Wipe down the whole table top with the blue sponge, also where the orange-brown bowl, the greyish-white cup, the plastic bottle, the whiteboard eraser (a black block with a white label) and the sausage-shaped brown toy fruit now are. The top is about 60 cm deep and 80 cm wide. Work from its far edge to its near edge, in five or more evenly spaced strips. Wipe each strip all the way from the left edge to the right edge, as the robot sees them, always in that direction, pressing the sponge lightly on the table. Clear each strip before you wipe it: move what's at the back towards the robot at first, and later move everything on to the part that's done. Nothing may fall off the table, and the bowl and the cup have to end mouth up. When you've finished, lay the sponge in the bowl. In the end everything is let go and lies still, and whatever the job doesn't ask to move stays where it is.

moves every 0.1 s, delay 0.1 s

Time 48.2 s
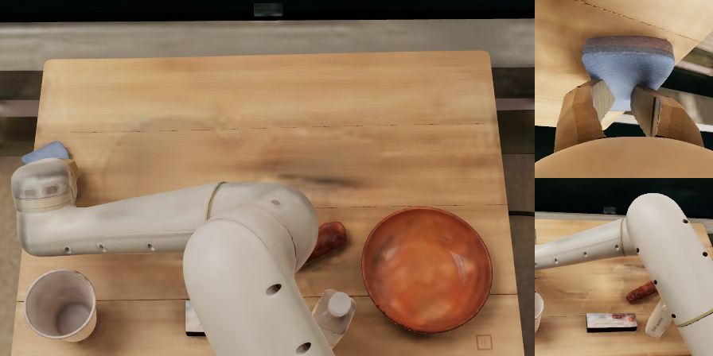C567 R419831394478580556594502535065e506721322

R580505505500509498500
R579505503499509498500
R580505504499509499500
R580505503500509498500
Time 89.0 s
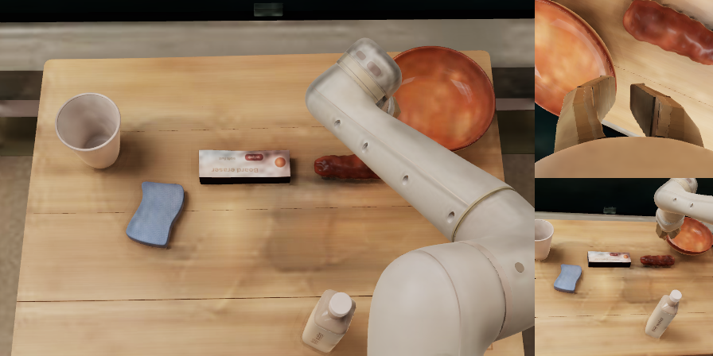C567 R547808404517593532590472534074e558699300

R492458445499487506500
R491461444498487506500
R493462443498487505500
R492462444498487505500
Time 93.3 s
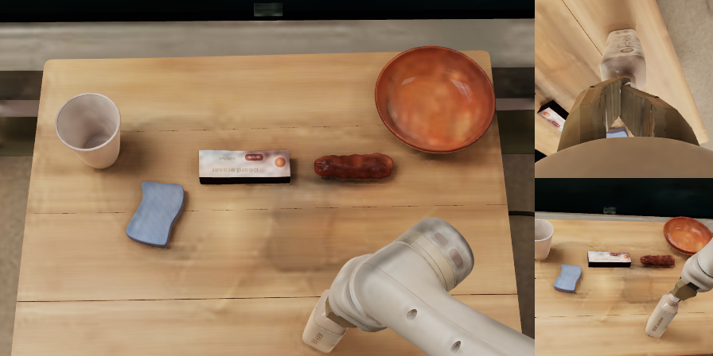C567 R529784323478597511549501587034e578668239

R500475501
R500483501
R501492500
R501496501
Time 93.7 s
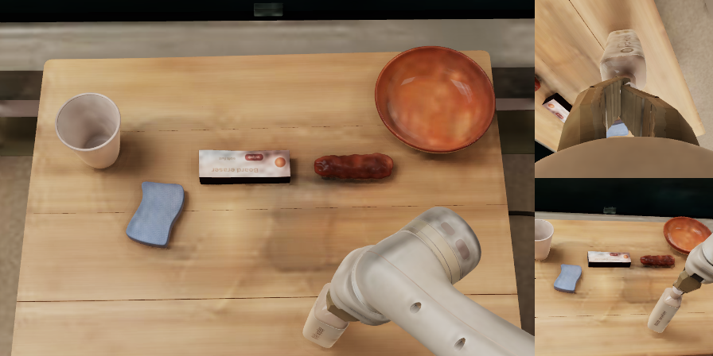C567 R529778323478597512549500587034e577666236

R500498500
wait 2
R496498509500502500490
R492498518500504500490
R481499538500508500490
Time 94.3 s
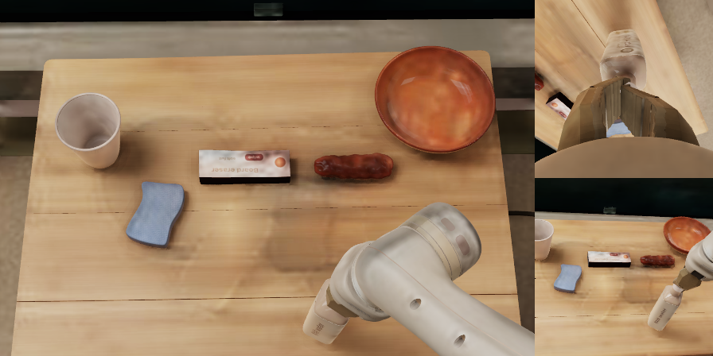C567 R528776327479597513552500586034e576667240

R474499552500511500490
R466499561500511500490
R465500562499512500490
R464500563500512501490
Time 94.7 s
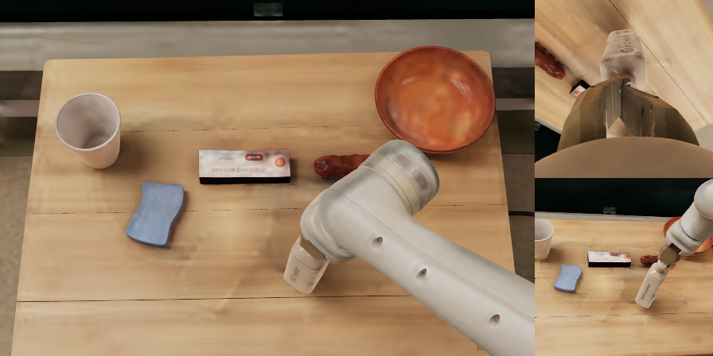C567 R519775350482597517568500574034e571671259

R465501563500512500490
R466501562499512500490
R464501562500512500490
R464501563500512500490
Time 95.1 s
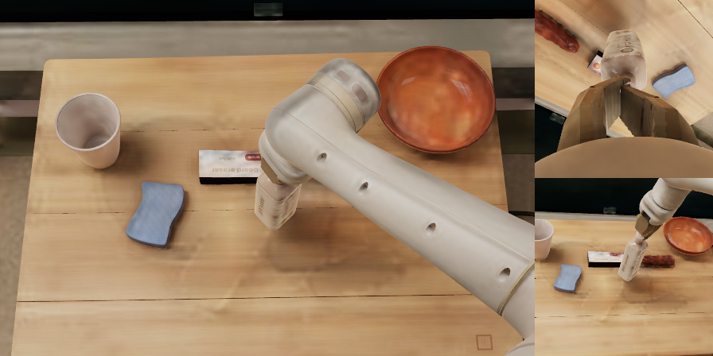C567 R508774372485597520579500561034e562677278

R464501563500512500490
R464502563500513500490
R464503562499513500490
R464505562499513500490
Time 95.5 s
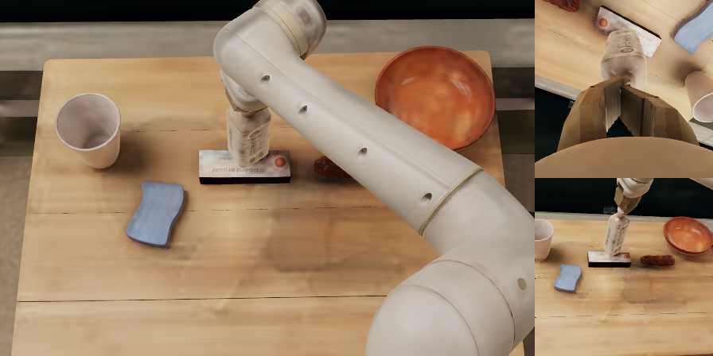C567 R496772401489597523591500542034e544689300

R463508561500513500490
R469522546500509499490
R476535531499505499490
R489537514499503499490
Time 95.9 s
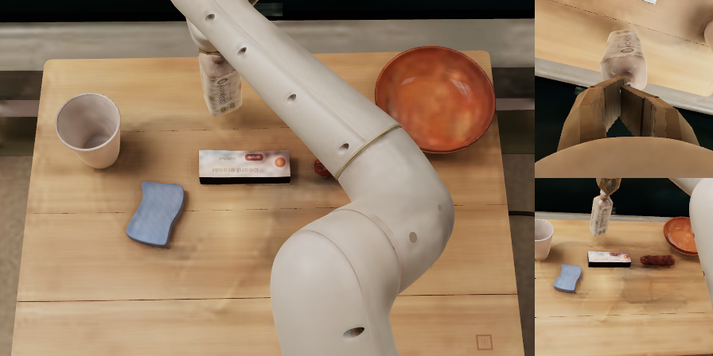C567 R485778420493597524596500528034e528701314

R496532504
R500521500
R501515499
R501508500500500500540
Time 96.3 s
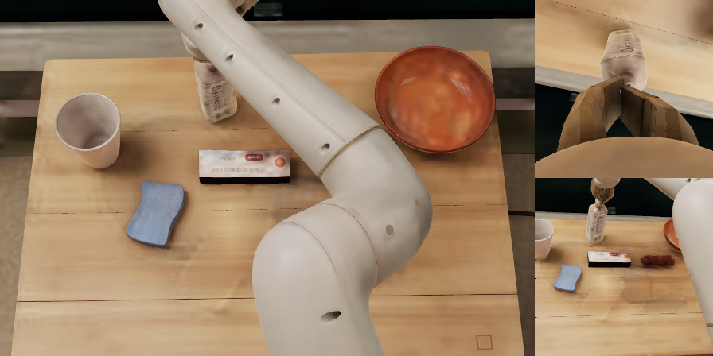C567 R484786422493597524596500527034e524707318

R501504499500500500540
R501502500500500500537
R501502500500500500518
hold
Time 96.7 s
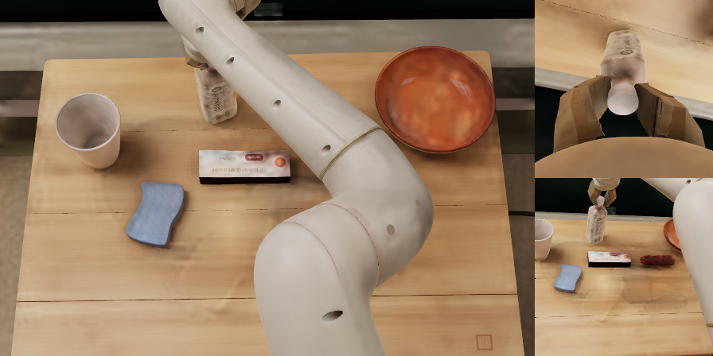C567 R484787421493597524596500527075e525707318

hold
hold
hold
R500491498
R498481496499501500500
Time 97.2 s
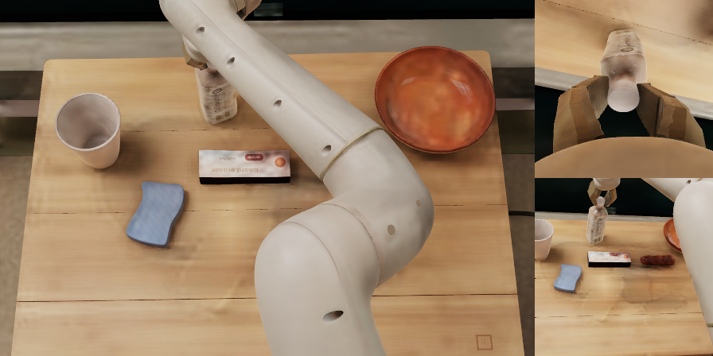C567 R484787421493597524596500527076e525706317

R488476478499507500500
R477478462499513500500
R470496449498514500516
R471512445499516500516
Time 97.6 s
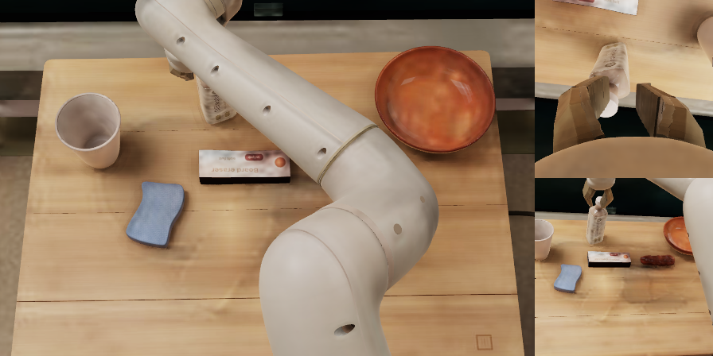C567 R477782408497597522599501510082e526698313

R472532446498514499510
R475540452498512500500
R478550459498511500500
R479553462498509500500
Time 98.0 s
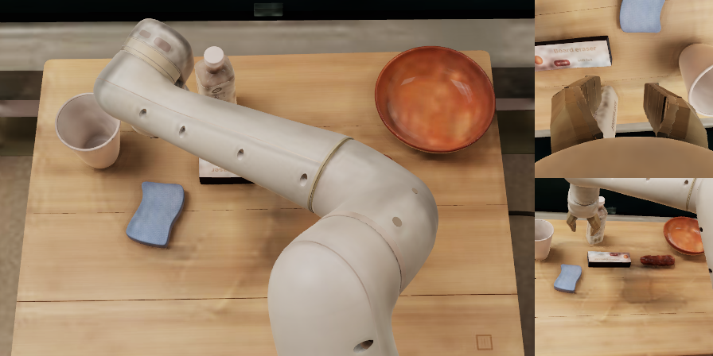C567 R467798389501598521599501488092e526694311

R485543473498506499500
R489530481498503499500
R494514492
R496505496
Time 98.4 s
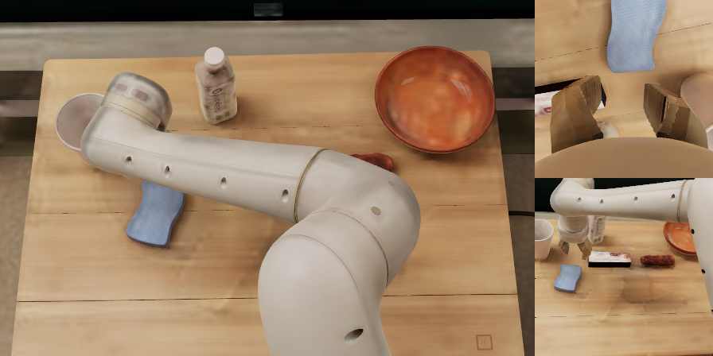C567 R463811381503598518598500482092e523697313

R498500499
R498500499
R498500499
R498500499
R498500500
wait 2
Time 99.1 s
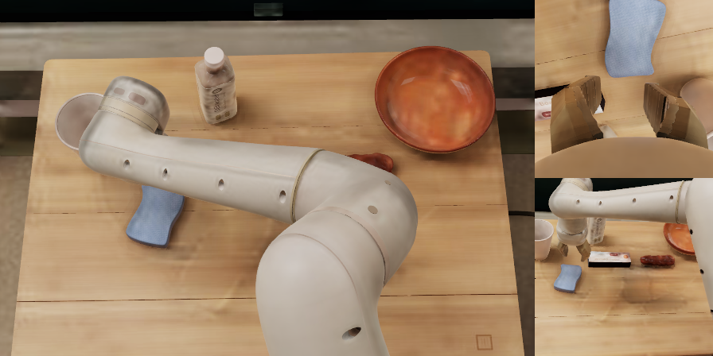C567 R463811381503598518598500482092e523698313

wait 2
R497508496500502500500
R495516491500503500500
R493533484499503500500
R491544481499504500500
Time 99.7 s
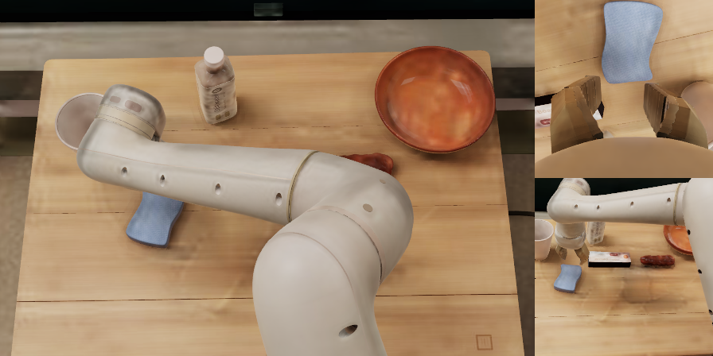C567 R461816379504598519598501478092e521700314

R494541485499503500500
R496531490
R500519496
R501514497
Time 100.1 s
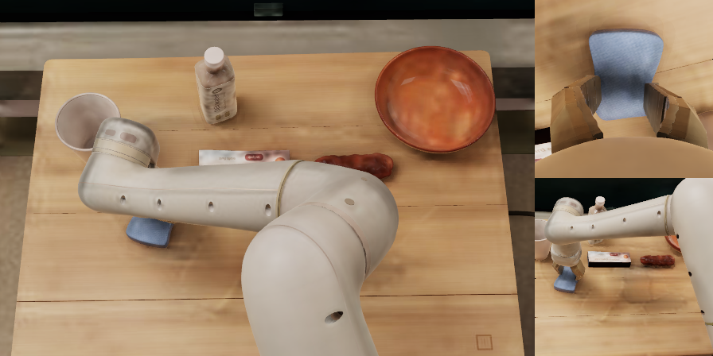C567 R459829375504598518597501475092e519705317

R501507499499500500494
R501503499499500499494
R501501500500501500488
R501501500500501500488
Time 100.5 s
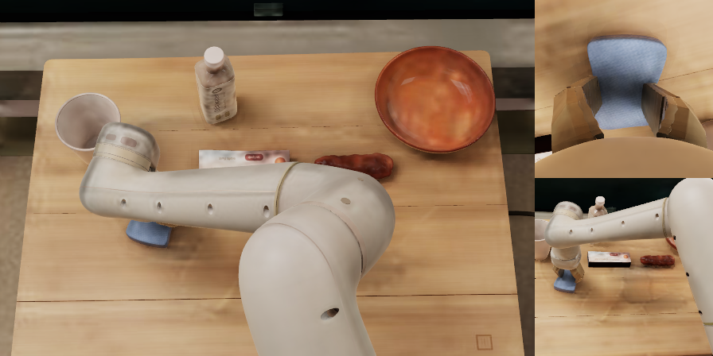C567 R459831374504598518597500475083e519706318

R501501500500500500488
R502501499500500500488
R502500500500500500488
R501500500500500500488
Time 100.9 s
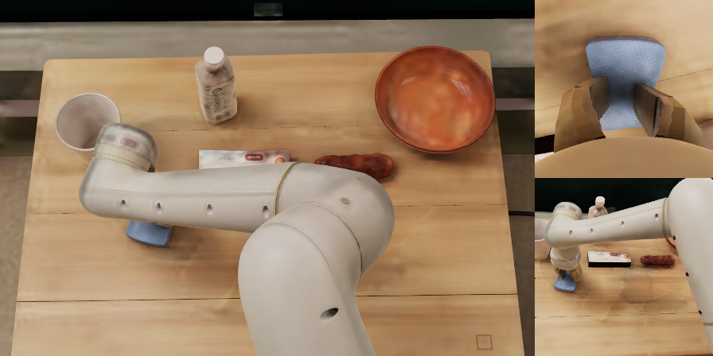C567 R459831374504598518597500475065e519706318

R501500500500500500488
R500500500500500500488
R500500500500500500488
R500500500500500500494
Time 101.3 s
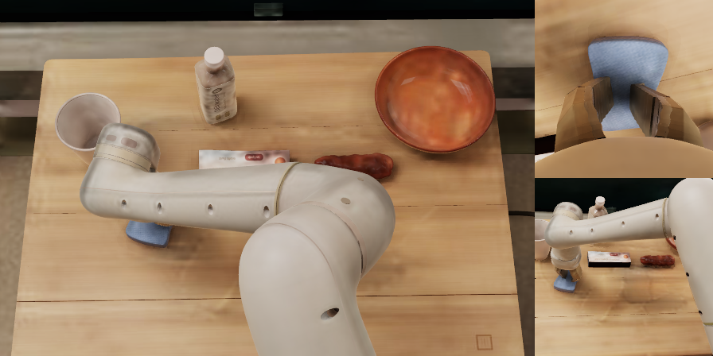C567 R459831374504598518597500475062e519706318

R500500500500500500494
R500495500500500500494
R500490500500500500504
R500480500
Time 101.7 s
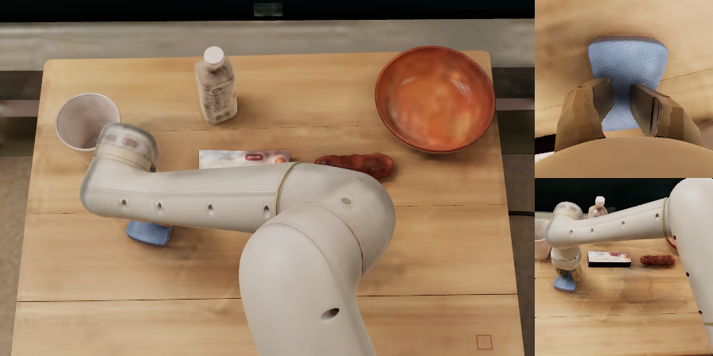C567 R459829374504598518597500475062e519705317

R499473500
R499476501
R499482501
R499491500
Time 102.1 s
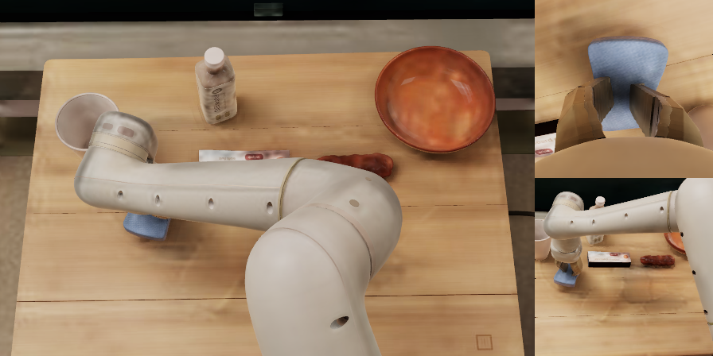C567 R459821374504598518597500475062e520701315

R499496500
hold
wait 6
R490500498500497500500
R479501497500494500500
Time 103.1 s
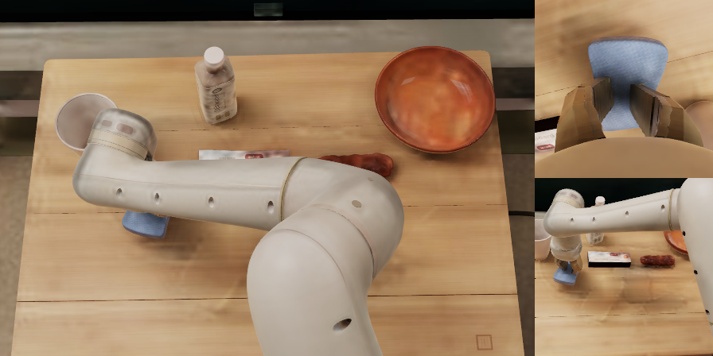C567 R459820374504598518597500476062e518701315

R454504493500487500500
R436507490500481500500
R425510487500479500500
R424511486500479500500
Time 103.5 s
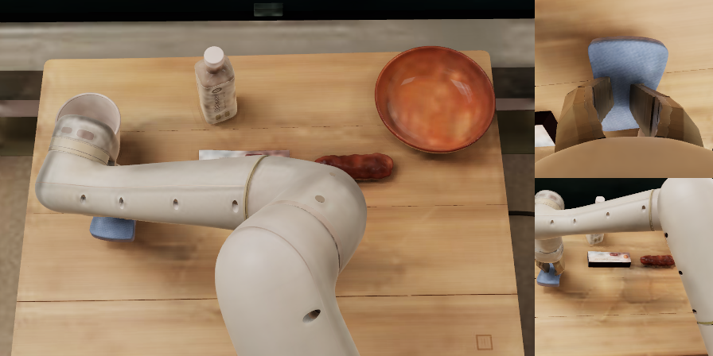C567 R438822372500598518600501498062e507704317

R428515486500480500500
R433519488500481499500
R453522491500486499500
R468522493500491500500
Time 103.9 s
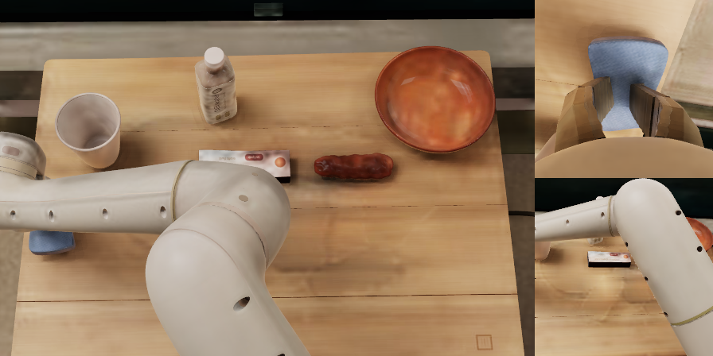C567 R413827367495598517597501524062e492711319

R486518498500496500500
R493513499
R498507500
R498504500
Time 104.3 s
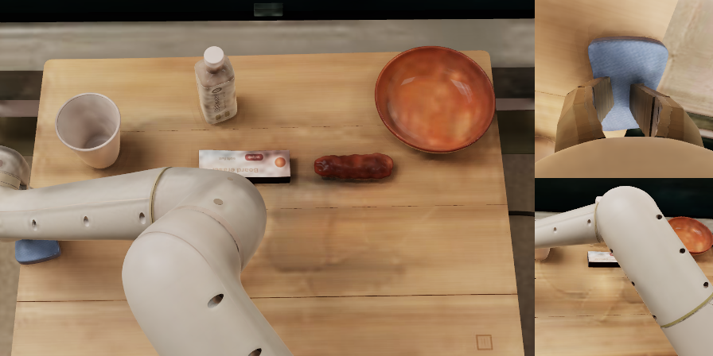C567 R409832367495598517596501526062e487715320

R498503500
R498503500
R498503500
R498503500
R499503499
R499503499
R499503499
R499503499
R499503499
R499503499
R499503499
R499503499
R510502499
R520501499500501500500
R544502500499503499500
R563502502499505498500
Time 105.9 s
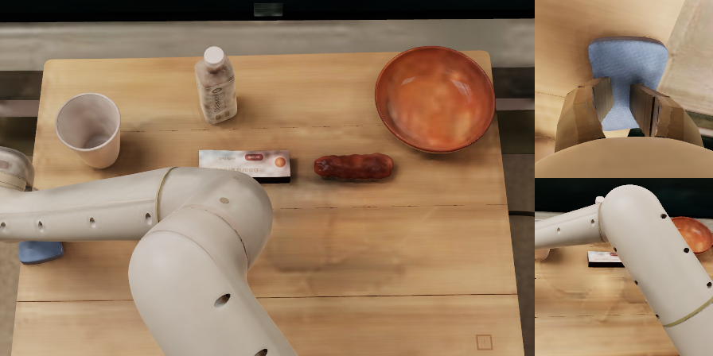C567 R414831366493598517596502526062e493713320

R575503504500507498500
R577503503500507498500
R578503503500506498500
R578503502499506498500
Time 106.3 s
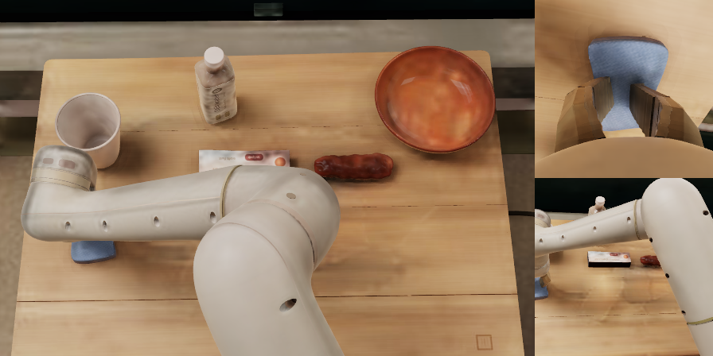C567 R439831367495598518598502519062e511707318

R579503502499506498500
R578503501499506499500
R578503501500507499500
R578503500500507498500
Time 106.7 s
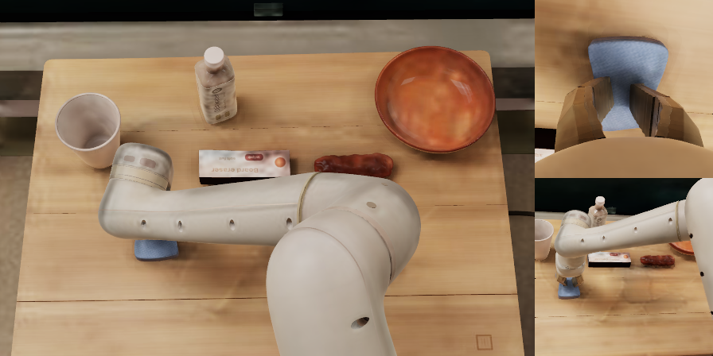C567 R466831368496598519599502512062e529703314

R578504500499507498500
R579504500499506498500
R580504500499507498500
R580504499499507498500
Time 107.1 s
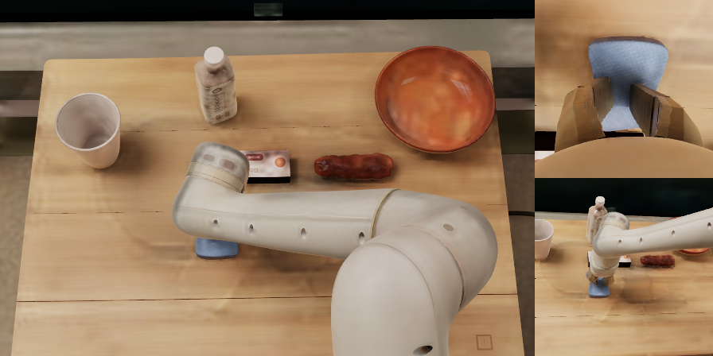C567 R488831369497598519600502506062e544701308

R580504498499507498500
R580504497499507498500
R580504497499507498500
R579504497499507498500
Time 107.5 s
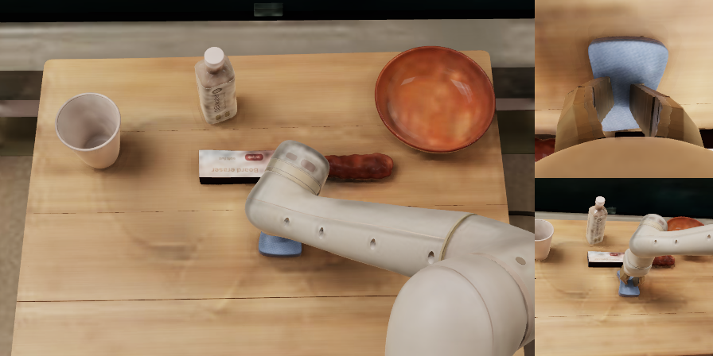C567 R518831370498598519600502498062e560699299

R580504497499508498500
R577504497499508499500
R576504497499507499500
R576504496499507499500
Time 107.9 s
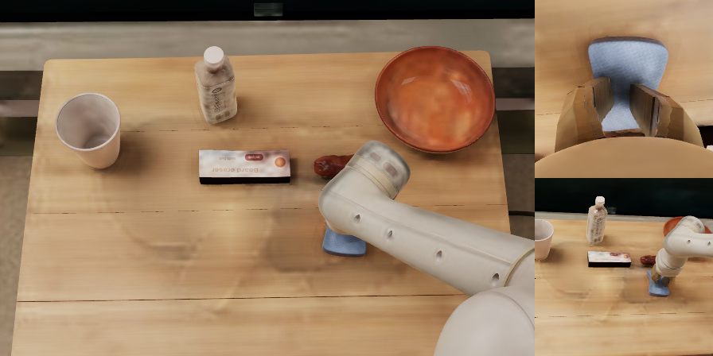C567 R545831371501598519600501490062e571700291

R575505496499507499500
R575505496499507499500
R575505495498507499500
R575505494498507499500
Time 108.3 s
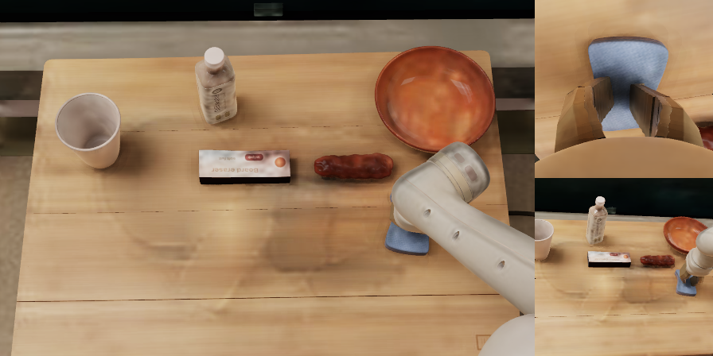C567 R572831371502598519599501483062e581703285

R573505494499507500500
R572505494499507500500
R556505493499506499500
R540506493498504499500
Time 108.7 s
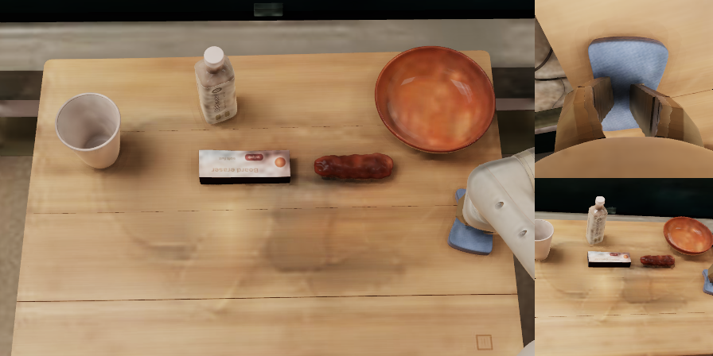C567 R597832371504598519597501475062e587707281

R519505494
R510504495
R505503495
R505503495
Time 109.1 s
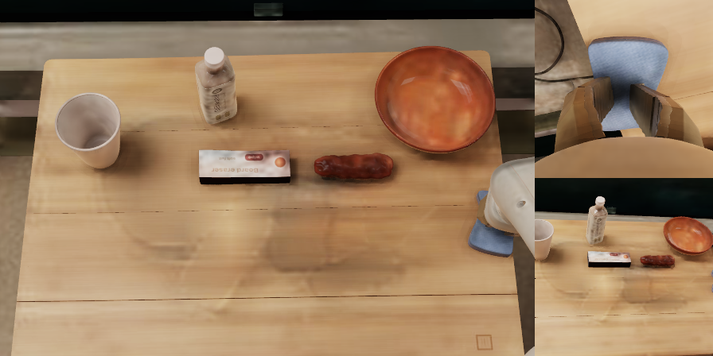C567 R601832371504598518597501474062e589709280

R504503495
R504503495
R504503495
R504503495
R503503496
R503503496
R503503496
R503503496
R503502496
R502502496
R502503496
R503503496
R503503496
R502503496
R498495495
R493487494
R470480493500498500500
R448476495501495500500
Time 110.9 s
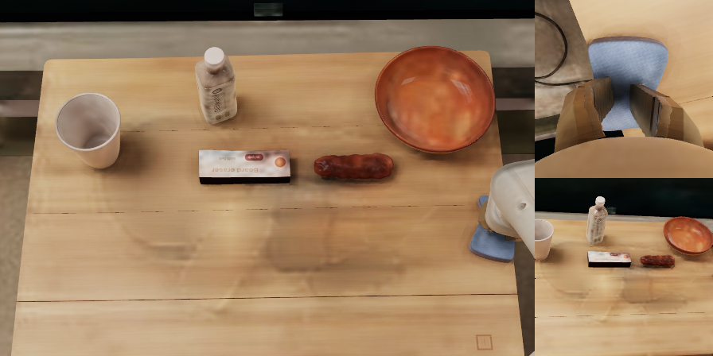C567 R597830367505599516597500474062e588705279

R433478496501493500500
R428483497502493500500
R426487496502493501500
R426489494501493501500
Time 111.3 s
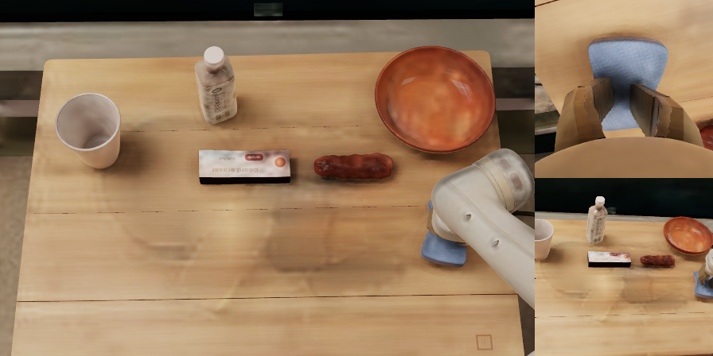C567 R572825364503599517598500481062e582696279

R426490494501493500500
R425491495501493500500
R425492494501493501500
R425492493501492501500
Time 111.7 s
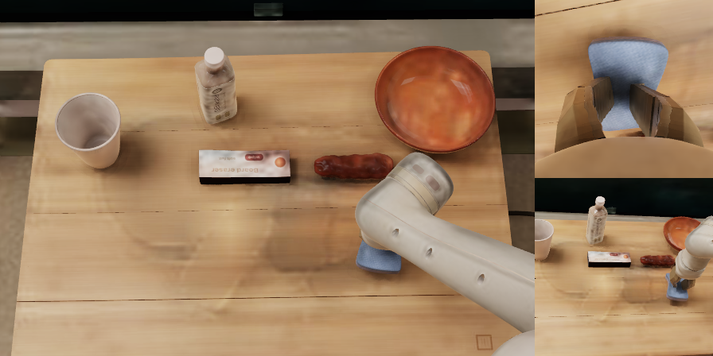C567 R545823360502599517599500488062e573692284

R426493493501492500500
R425493493501493500500
R424494492500493500500
R424495491500492500500
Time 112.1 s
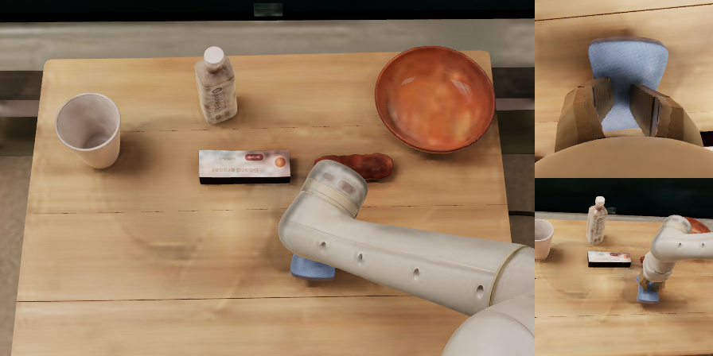C567 R518822356501599517600500495062e563690290

R424495491501492501500
R425496490501493501500
R425496490501493500500
R423497489500492500500
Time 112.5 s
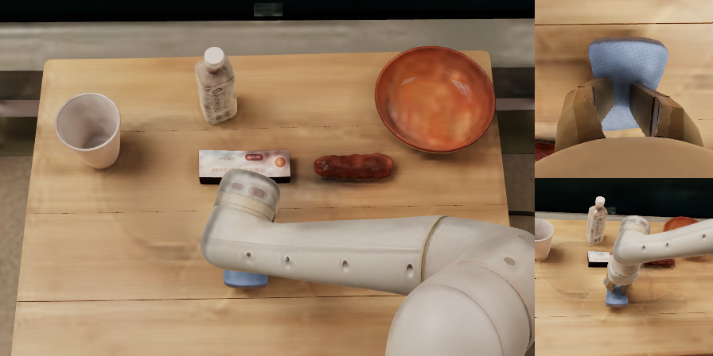C567 R491822353500598518600499503062e549691299

R423499488500492501500
R424499489500493501500
R424499488500493501500
R423499488501493501500
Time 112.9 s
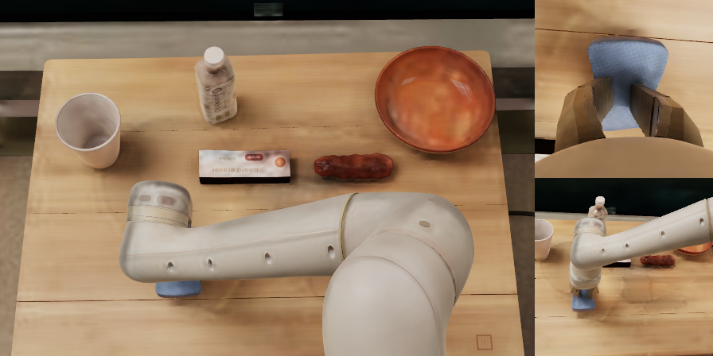C567 R467822349499598517599499511062e535693306

R423500487500493501500
R423500486500493501500
R424502486500493501500
R424504486500493501500
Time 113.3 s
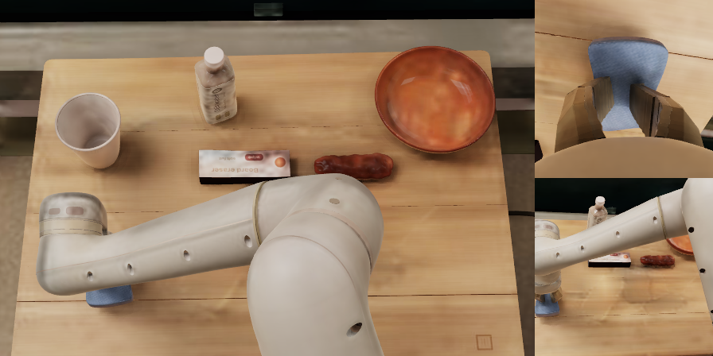C567 R439823346497598518598500518062e516698313

R431508487500494501500
R437512487500495500500
R455514490500496500500
R468514492500497501500e475517504
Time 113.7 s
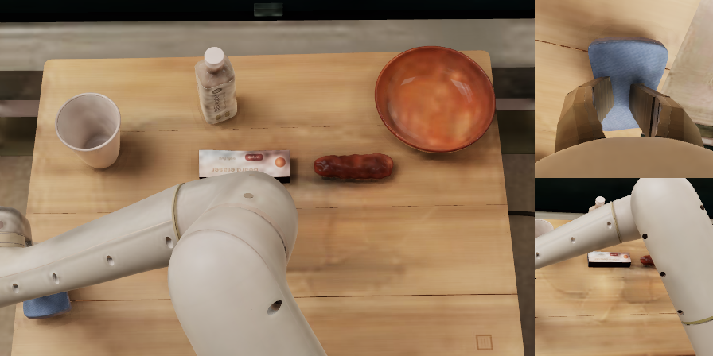C567 R413827341496598517597500526062e496705317

R484511497
R491508496
R494503497
R494499498
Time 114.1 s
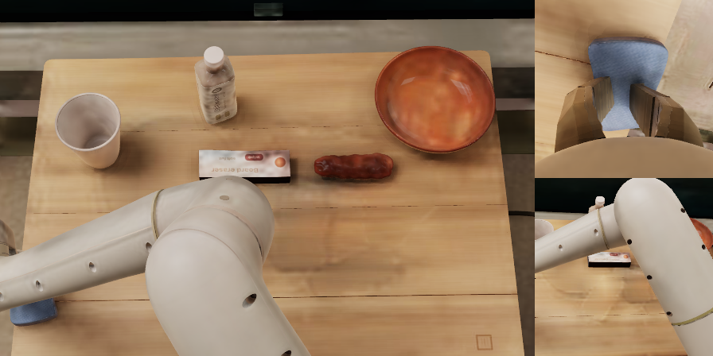C567 R411832341495598517596500527062e492709318

R494498498
R495497498
R495497498
R495497498
R495498498
R497498499
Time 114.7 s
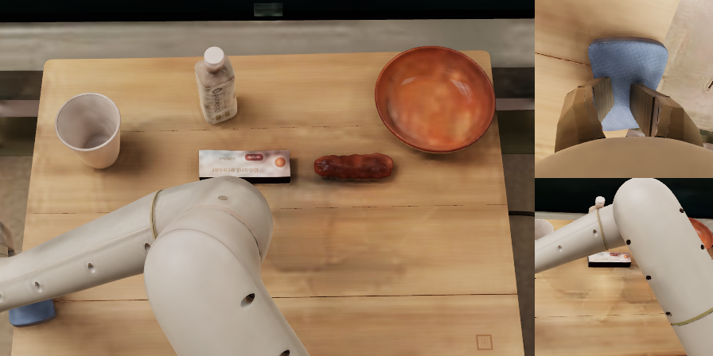C567 R410831341495598517596500527062e491710318

R498498500
hold
hold
hold
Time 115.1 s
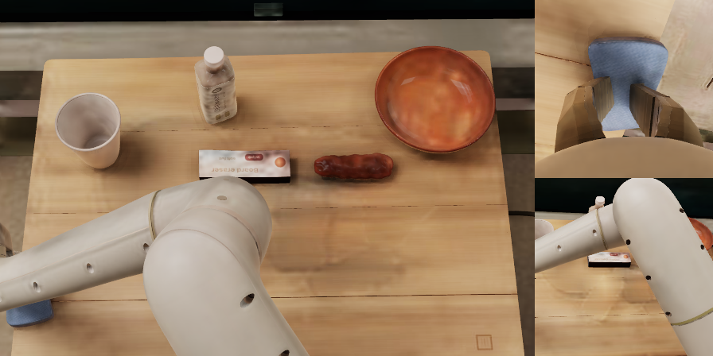C567 R409831341495598517596501527062e492709318

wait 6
R510503500
R520505500500501499500
R543505502500504499500
R561504503500505499500
R574503505500506499500
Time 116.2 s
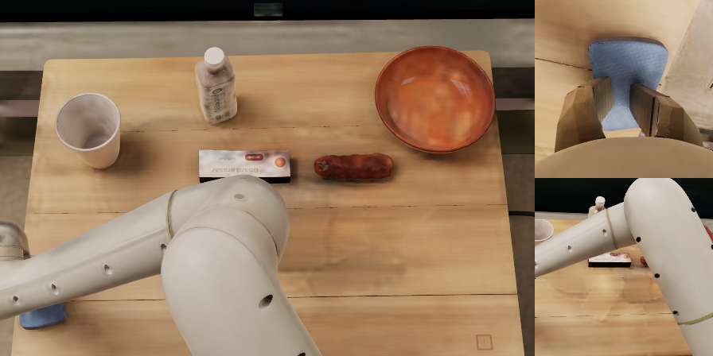C567 R420831340494598517597502524062e501707317

R577504505500507499500
R577504504500507498500
R577504503500506498500
R577504503500506498500
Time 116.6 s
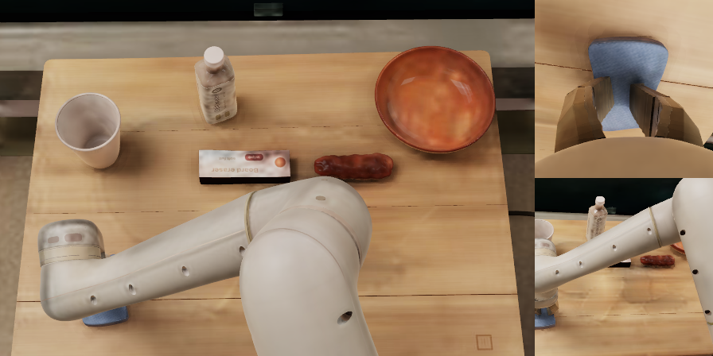C567 R446831341495598518598502517062e521701313

R578504503500507498500
R578504502500507498500
R578504502499506498500
R579504502499506498500
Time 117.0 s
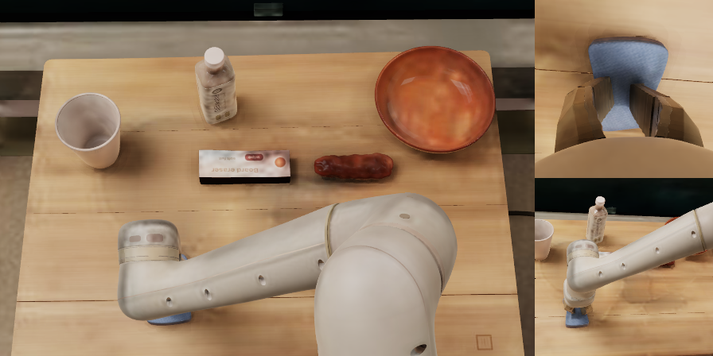C567 R472831342496598518599502511062e539697306

R579504501500507499500
R580504500500508498500
R580504500499507498500
R579504499499507498500
